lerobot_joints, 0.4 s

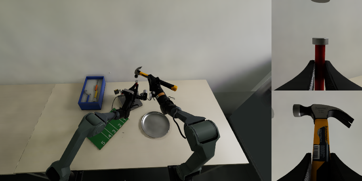R joints 15 98 -51 -5 -43 -87, 476 -164 310, 95 32 6, -6 -2 100, 26. L joints -41 147 -96 -18 -60 14, 532 -82 181, 89 -41 21, -42 -91 -1, 13. Camera -111 -55 895, 64 -2 -77, -4 -100 0
{"right_j1.pos": 14.8, "right_j2.pos": 97.9, "right_j3.pos": -51.0, "right_j4.pos": -5.1, "right_j5.pos": -43.4, "right_j6.pos": -87.3, "right_grip.pos": 26, "left_j1.pos": -40.6, "left_j2.pos": 147.2, "left_j3.pos": -95.6, "left_j4.pos": -17.9, "left_j5.pos": -59.5, "left_j6.pos": 13.6, "left_grip.pos": 13}

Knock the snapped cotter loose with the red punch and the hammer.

{"right_j1.pos": 14.8, "right_j2.pos": 97.6, "right_j3.pos": -51.4, "right_j4.pos": -5.0, "right_j5.pos": -43.7, "right_j6.pos": -87.5, "right_grip.pos": 0, "left_j1.pos": -40.6, "left_j2.pos": 147.0, "left_j3.pos": -95.6, "left_j4.pos": -17.9, "left_j5.pos": -59.5, "left_j6.pos": 13.4, "left_grip.pos": 0}
